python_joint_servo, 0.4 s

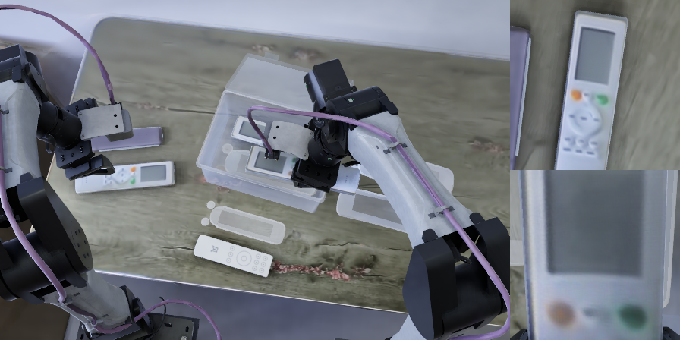R joints 26 104 85 -64 -14 -55, 306 -30 145, -1 27 -96, 99 -13 -4, 51. L joints 29 100 82 -76 21 98, 292 321 160, 11 -36 -93, -93 -36 3, 75. Camera -13 15 949, 36 5 -93, 13 -99 0
right.servo_j([0.461, 1.815, 1.478, -1.111, -0.248, -0.958])
right.gripper.move(0.051)
left.servo_j([0.500, 1.748, 1.434, -1.335, 0.374, 1.714])
left.gripper.move(0.075)

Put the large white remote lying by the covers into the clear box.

right.servo_j([0.555, 2.059, 1.823, -1.135, -0.229, -0.824])
right.gripper.move(0.037)
left.servo_j([0.732, 1.859, 1.602, -1.456, 0.422, 1.887])
left.gripper.move(0.076)
